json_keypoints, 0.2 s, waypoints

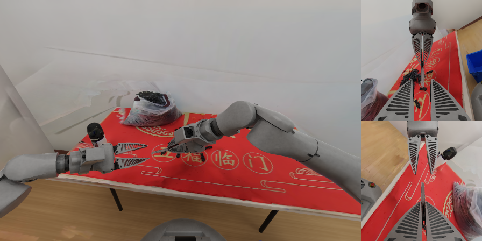R 326 63 180, 37 61 -70, 78 21 59, 5. L 302 169 176, 45 -85 -27, -77 -22 -60, 41. Base. Camera -118 24 605, 84 0 -55, 0 -100 1
{"right": {"points": [282.1, -10.9, 263.4, 316.4, 60.1, 172.1, 336.2, 65.5, 187.3]}, "left": {"points": [247.5, 270.9, 208.2, 278.3, 162.3, 157.3, 325.6, 175.9, 193.9]}, "base": [0.0, 0.0, 0.000]}

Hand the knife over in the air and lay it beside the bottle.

{"right": {"points": [281.7, -10.4, 263.9, 318.1, 61.4, 174.4, 333.6, 65.6, 186.3]}, "left": {"points": [247.6, 270.8, 208.6, 278.0, 162.1, 157.3, 326.0, 175.8, 194.6]}, "base": [0.0, 0.1, 0.000]}
